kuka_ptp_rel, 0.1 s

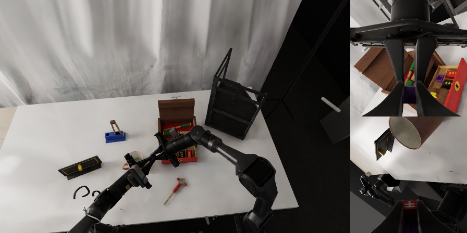R joints 38 103 -76 66 53 36, 265 91 210, -8 84 -54, -64 -46 -62, 15. L joints -21 61 -13 42 -44 9, 241 105 225, 68 -71 -16, -63 -46 -62, 15. Camera -121 25 1057, 56 -4 -82, -9 -100 -1

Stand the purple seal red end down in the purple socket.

R: PTP_REL {A1 -0.11, A2 0.22, A3 -0.34, A4 -0.12, A5 0.46, A6 -0.13}
R: GRIP(35.8)
L: PTP_REL {A1 0.06, A2 0.01, A3 0.12, A4 0.17, A5 -0.02, A6 -0.17}
L: GRIP(0.0)
